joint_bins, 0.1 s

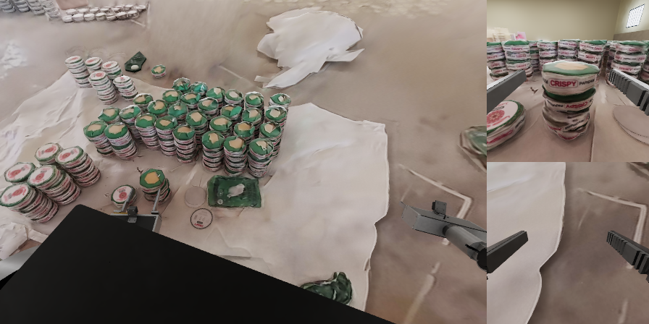R joints 113 -78 -87 -76 16 52 -9, 657 -386 162, 75 1 -67, 2 -100 1, 92. L joints -59 -67 128 -82 -67 -72 41, 426 508 126, 95 31 -1, 31 -95 0, 92. Torso joints 17. Base. Head 20 52. Camera 142 23 848, 58 22 -79, 34 -94 -1

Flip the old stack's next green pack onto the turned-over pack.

128 128 128 128 128 128 128 255 112 118 129 163 138 116 108 255 128 128 128 128 128 128
